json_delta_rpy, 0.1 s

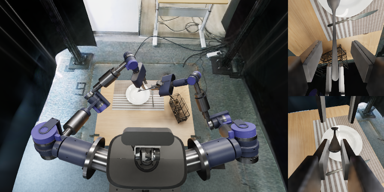R 485 -53 250, 19 74 -64, 97 -24 1, 15. L 504 7 254, -9 -33 -94, 96 -27 0, 40. Camera -130 15 1315, 46 0 -89, 1 -100 1

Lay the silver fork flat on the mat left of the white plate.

{"right": {"position": {"x": 0.3, "y": 1.2, "z": -0.3}, "rotation": {"roll": 0.4, "pitch": 0.0, "yaw": -0.3}, "grip": 0.12}}
